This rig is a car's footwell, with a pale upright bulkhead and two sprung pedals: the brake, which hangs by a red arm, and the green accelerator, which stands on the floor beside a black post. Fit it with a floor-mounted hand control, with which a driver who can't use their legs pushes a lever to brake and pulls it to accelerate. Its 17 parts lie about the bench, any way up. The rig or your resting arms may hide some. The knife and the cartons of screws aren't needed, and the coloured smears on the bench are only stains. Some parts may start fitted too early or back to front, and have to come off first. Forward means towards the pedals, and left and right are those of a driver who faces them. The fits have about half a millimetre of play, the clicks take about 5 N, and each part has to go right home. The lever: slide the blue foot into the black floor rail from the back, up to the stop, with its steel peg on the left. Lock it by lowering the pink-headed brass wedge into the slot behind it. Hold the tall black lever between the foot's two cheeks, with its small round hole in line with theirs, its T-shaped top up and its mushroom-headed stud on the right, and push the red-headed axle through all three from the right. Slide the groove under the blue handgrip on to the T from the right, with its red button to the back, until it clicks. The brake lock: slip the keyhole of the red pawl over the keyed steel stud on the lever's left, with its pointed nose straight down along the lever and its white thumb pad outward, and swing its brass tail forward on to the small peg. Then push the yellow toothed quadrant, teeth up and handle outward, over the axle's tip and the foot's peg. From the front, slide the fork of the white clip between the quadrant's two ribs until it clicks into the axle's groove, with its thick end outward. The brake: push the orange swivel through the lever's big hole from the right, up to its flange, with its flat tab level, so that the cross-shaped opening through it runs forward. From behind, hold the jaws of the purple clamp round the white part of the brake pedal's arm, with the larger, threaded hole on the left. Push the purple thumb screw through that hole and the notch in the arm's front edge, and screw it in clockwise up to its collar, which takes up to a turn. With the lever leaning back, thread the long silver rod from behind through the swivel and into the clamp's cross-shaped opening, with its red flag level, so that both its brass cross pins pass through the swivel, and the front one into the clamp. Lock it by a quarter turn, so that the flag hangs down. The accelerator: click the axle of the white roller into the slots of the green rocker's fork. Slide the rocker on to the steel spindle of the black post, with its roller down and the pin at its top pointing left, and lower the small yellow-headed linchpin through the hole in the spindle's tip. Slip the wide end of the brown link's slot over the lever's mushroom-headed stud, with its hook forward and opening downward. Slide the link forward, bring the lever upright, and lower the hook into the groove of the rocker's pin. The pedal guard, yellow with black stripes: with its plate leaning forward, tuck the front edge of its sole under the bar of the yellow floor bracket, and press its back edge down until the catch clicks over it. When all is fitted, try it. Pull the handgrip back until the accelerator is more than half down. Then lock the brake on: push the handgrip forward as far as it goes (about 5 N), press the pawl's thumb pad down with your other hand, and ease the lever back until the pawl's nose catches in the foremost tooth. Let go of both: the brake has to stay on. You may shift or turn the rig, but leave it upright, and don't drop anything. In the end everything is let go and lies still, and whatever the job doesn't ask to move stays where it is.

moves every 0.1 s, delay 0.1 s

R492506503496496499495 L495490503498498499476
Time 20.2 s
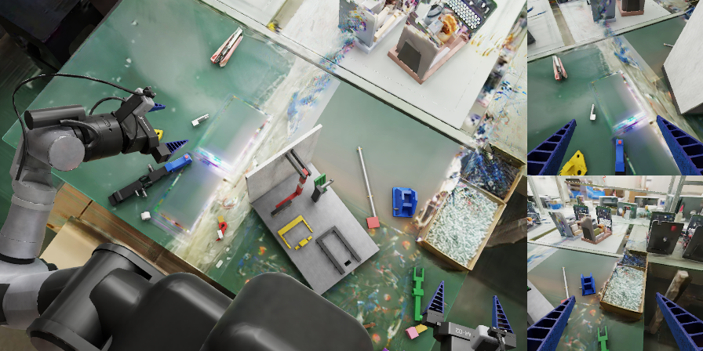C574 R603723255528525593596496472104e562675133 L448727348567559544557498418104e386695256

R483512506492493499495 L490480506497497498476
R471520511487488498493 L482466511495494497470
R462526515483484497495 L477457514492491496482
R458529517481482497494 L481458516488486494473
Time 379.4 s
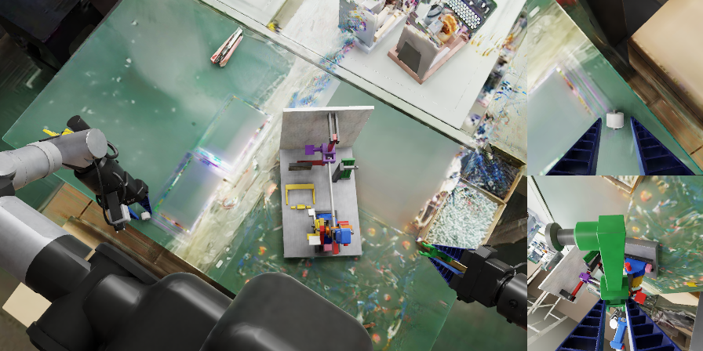C574 R590733275449565557472550418025e601670181 L419780302533585460408519465024e385665290

L501500501500500500476
L501500501500500500480
L501500500500500500480
L500500500500500500480
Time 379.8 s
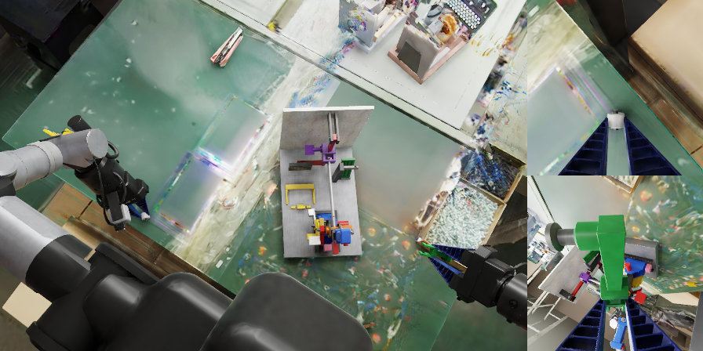C574 R590733275449565557472550418025e601670181 L419780302533585460408519465021e385663290

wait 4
R491494503503498501490 L501489500
R482487506505495502490 L502477499
R469478510508491503490 L506473500502502498490
R461472513510489504490 L510475499503503496490
R456468515512488505490 L523475499506506492490
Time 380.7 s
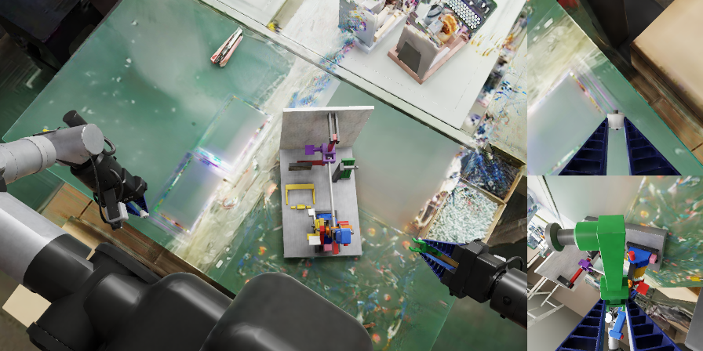C574 R579725279440557557479558421025e600671183 L422770302535585461408523467021e385655291

R455467515512488505490 L535473498509509488490
R454466514512487504490 L545471497511512485490
R455466514513487504490 L548470497512513484490
R457467514512488505490e495516519 L550470497512513483490
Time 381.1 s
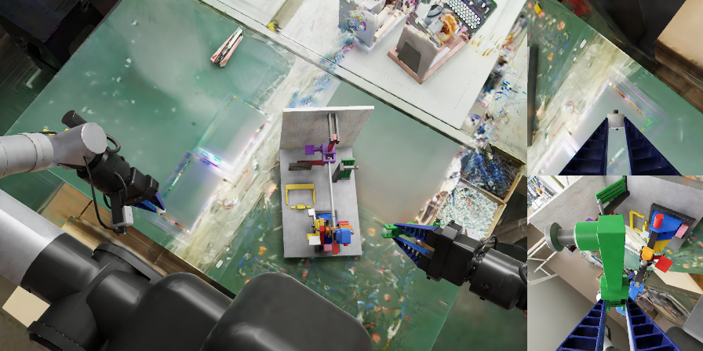C574 R560712286427543554490570430025e600675188 L439758302548582468412546488021e386644291

R458468514511488505490 L549470497512513483490
R465473511510490504490 L549470497512512483490
R472478509508492502490 L549470497512512483490
R479484506506494502490 L549470497512513483490
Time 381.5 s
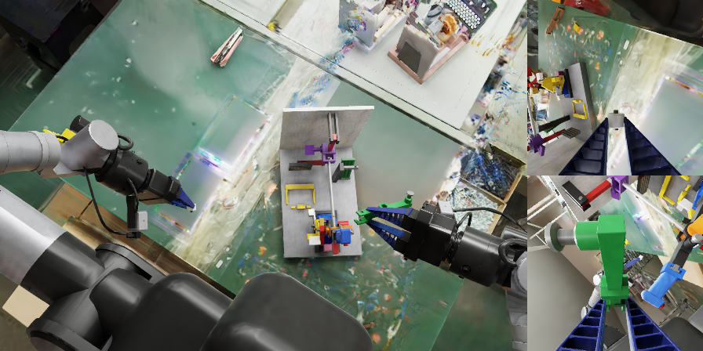C574 R546701291418532548495579439025e598680196 L460745301562573472428567514021e387640292

R483487505505495502490 L550469499513513483490
R487491503503497502490 L553468500513512482490
R490492503502498501490 L552468499513513482490
R494496501 L552467499514513482490
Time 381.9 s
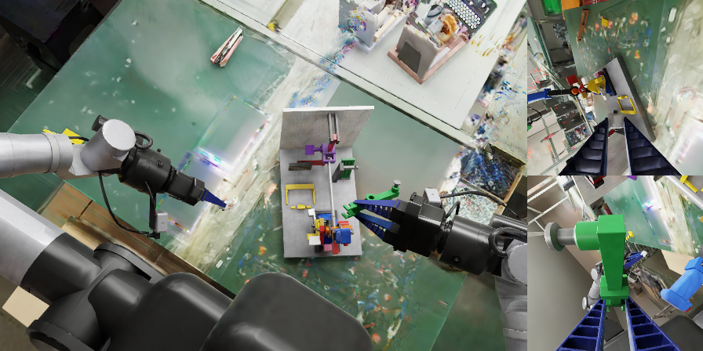C574 R540697293415528545497582443025e597681199 L481733300574561471452578540021e386647292

R498498501 L552467499513513482490
L551467499513513482490e505542506
L551467500513513482490
L551467500513512482490
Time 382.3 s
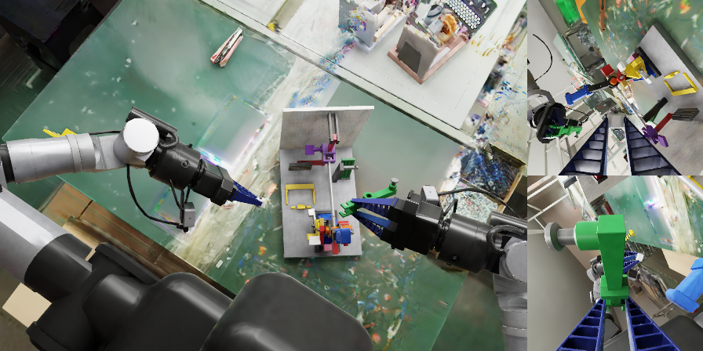C574 R540697293415527545497582444025e597681200 L502720299582546466482577561021e389662294

L551468500513512483490
L550468499513513483490
L549468500513513483490
L541474498510510486490
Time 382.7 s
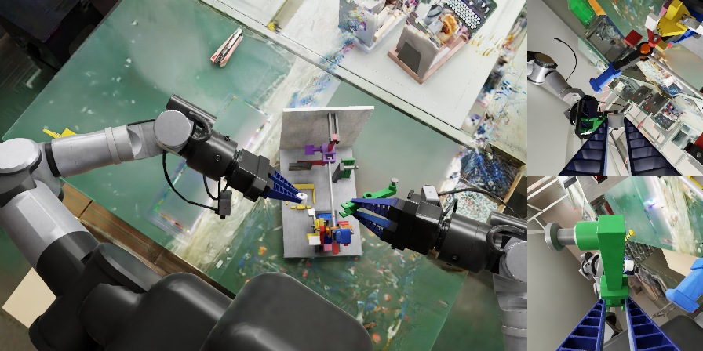C574 R540697293415527545497582443025e597681200 L523707298585531457514565575021e400676301

L533478497508507489490
L523484494505505494490
L517487492503503496490
L512491491502501498490
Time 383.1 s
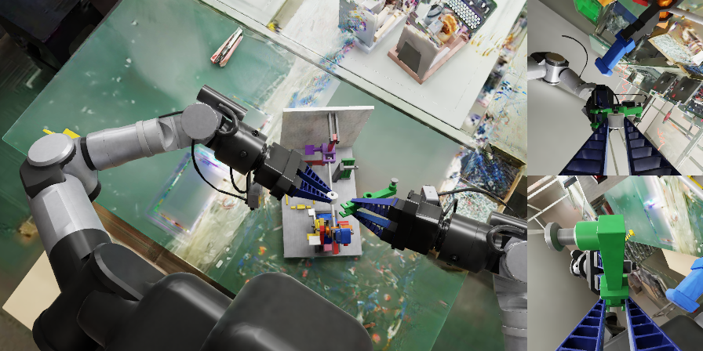C574 R540697293415527545497582443025e597681200 L533700296585525453526557578021e409682305

L508493491
L504495495
L501498499
hold
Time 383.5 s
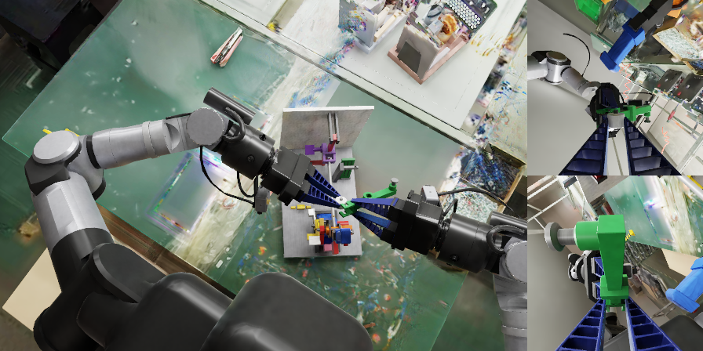C574 R540697293415527545497582443025e597681200 L535698293585525453527556578021e411682306

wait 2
L499500500499501500490
L498500499
L500498498
L501497497
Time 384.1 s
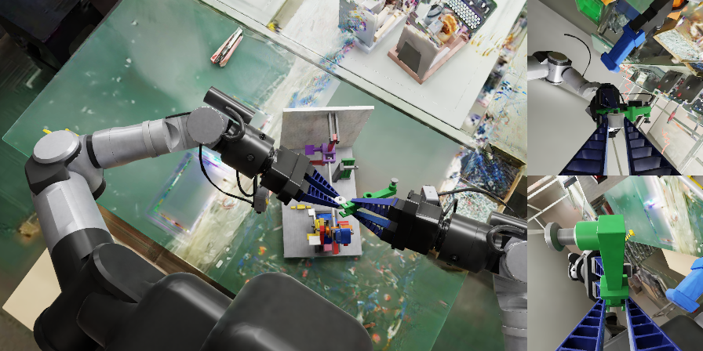C574 R540697293415527545497582443025e597681200 L535697293584525452527557578021e411682306

L502498497
L502498498
L502498497
L502498497
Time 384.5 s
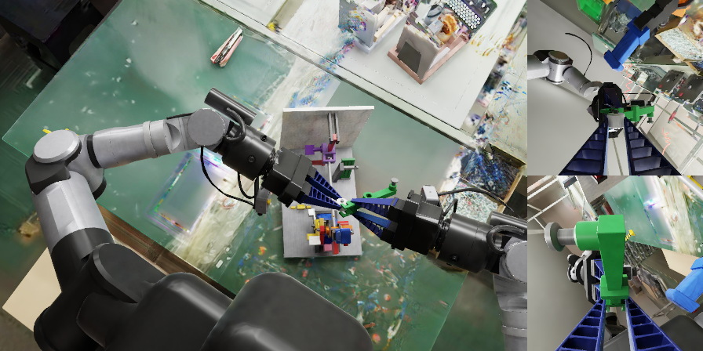C574 R540697293415527545497582443025e597681200 L536697292584525452527557578021e411682306

L501498498
hold
hold
L500500499
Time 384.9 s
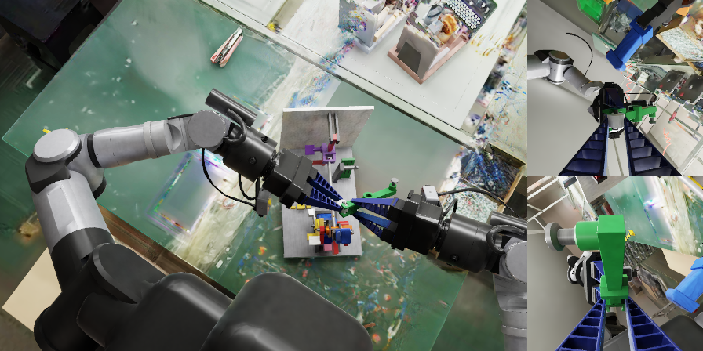C574 R540697293415527545497582443025e597681200 L536696291584525452528557578021e411681306

hold
L501500500
hold
hold
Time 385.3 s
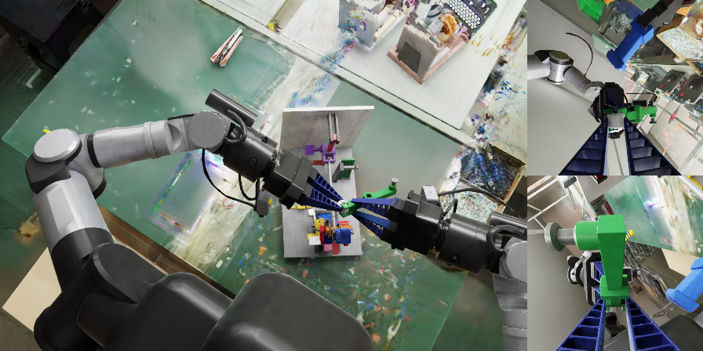C574 R540697293415527545497582443025e597681200 L536696291584525452528557578021e412681306

hold
L500499500
L501499498
L502498498
L502497496
L502497496
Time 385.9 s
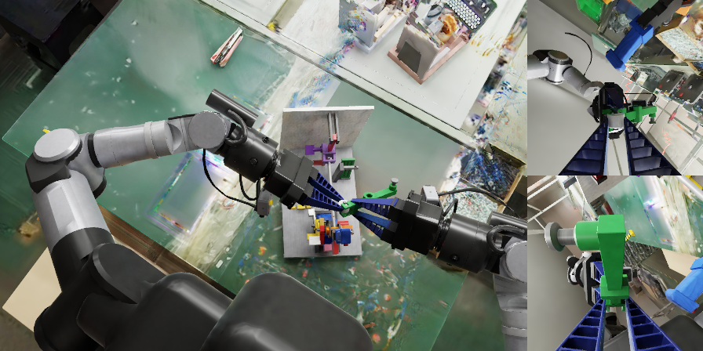C574 R540697293415528545497582443025e597681200 L536696291584525453527557578021e412681307

L502496495
L502496496
L502496495
L502497496
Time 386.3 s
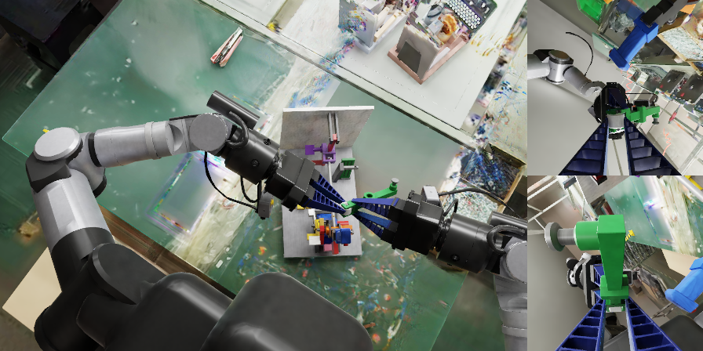C574 R540697293415528545497582443025e597681200 L537695290584525453527557578021e412681307

L502498497
L501497497
L501497497
L501497497
L501497497
L501497497
L501497497
L501497497
L501497497
L501497497
L501497497
L501497497
L501497497
L500499499
L500500500
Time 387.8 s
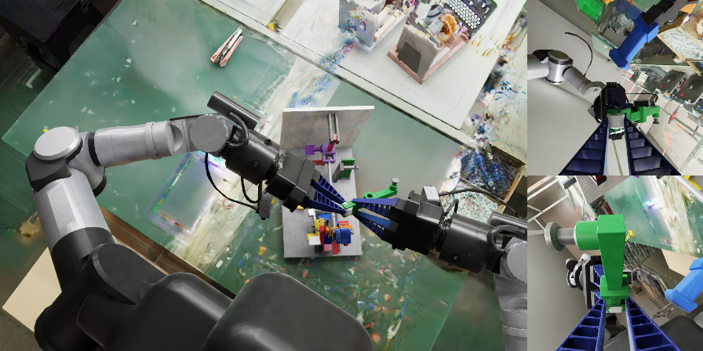C574 R540697293415528545497582443025e597681200 L537695290584525453527556578021e412680307

L500500500500500500521
L500500499500500500521
L500500499500500500516
hold
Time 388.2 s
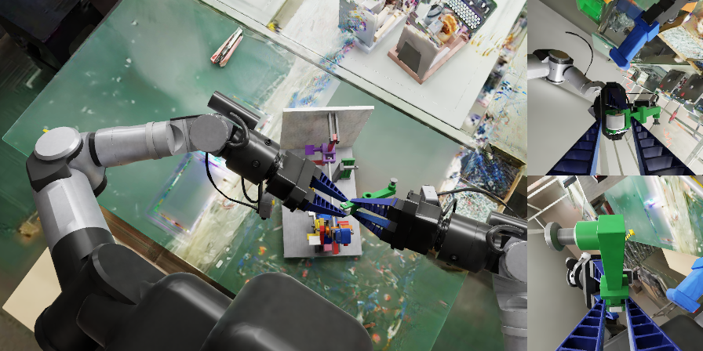C574 R539697293415527545497582443025e597681200 L537695290584525453527557578040e412681307

hold
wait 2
L497499502
L493498504
L490497505
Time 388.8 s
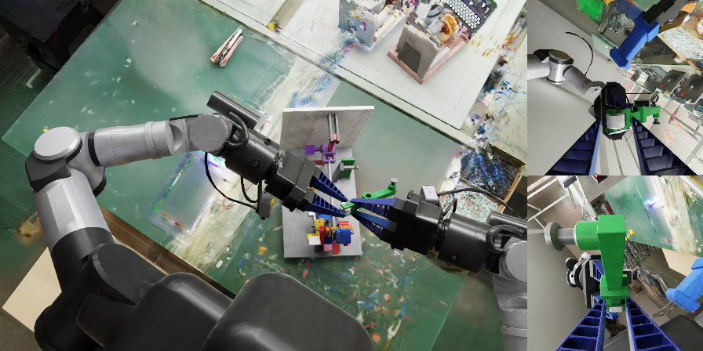C574 R539697293415527545497582443025e597681200 L536695290584525453527556578040e411680307

L489497506
L485496508
L481495510
L483494513499496504496
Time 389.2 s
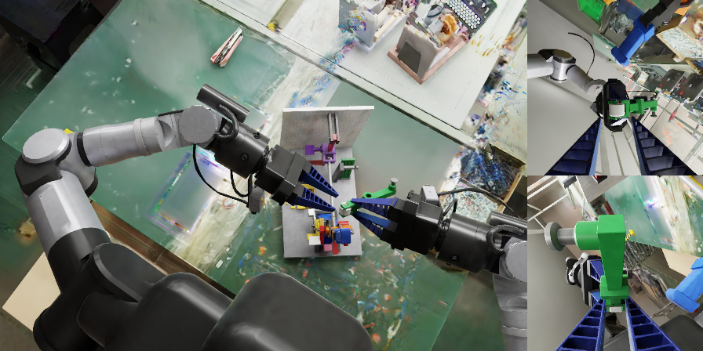C574 R540697293415527545497582443025e597681200 L530693293584525452527556578040e407676306

L486493515499493508500
R495501502502498495490 L483488519499490513493
R490502504504495490490 L478485524499487517495
R481501507507492485490 L477482526500486518500
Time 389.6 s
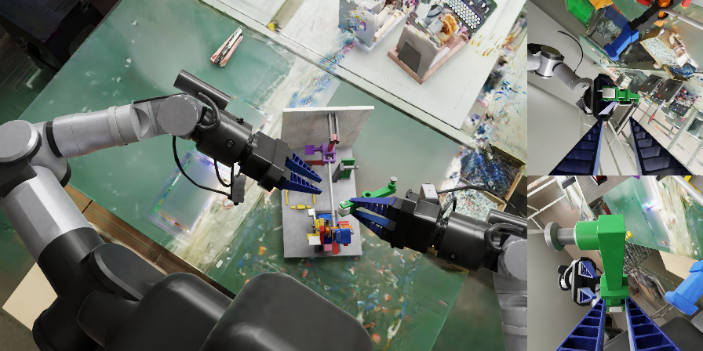C574 R538697294416533543504584445025e597679203 L523689302584541465503561579033e400661305

R475502509509489480490 L476482525500485519500
R470501510510488478490 L481485521500488516500
R470501510511488478490 L486489517500491512500
R471501510511487478490 L492495512500494508500
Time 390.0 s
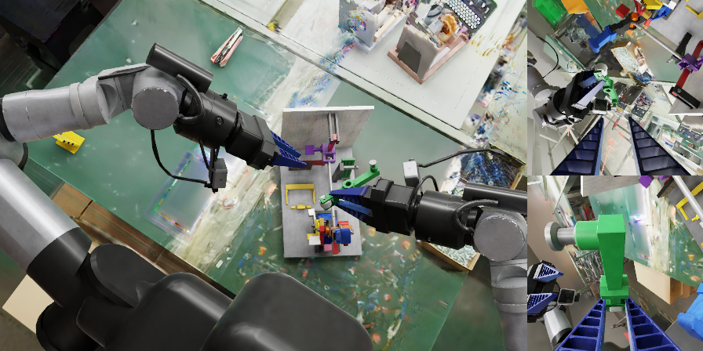C574 R528699299424553536539583460025e597672214 L515683311577560479474560576033e396642302

R471501510510487478490 L497498507501496505500
R475501507508490482490 L500501503500498503500
R480501505506492486490 L501501501
R486501504505493489490 L503503500500499501500
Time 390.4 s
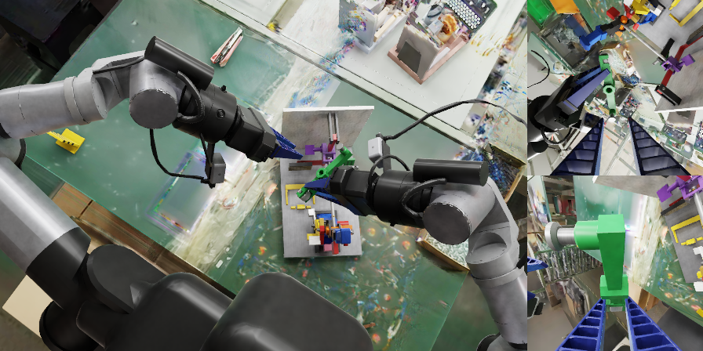C574 R519700303435569533565572476025e594665226 L514683314575564483468558575033e397640302

R488500503504494491490 L504504500
R491501502503496493490 L507504498
R492501501502497495490 L508506499499500501500
R496501500 L505503499
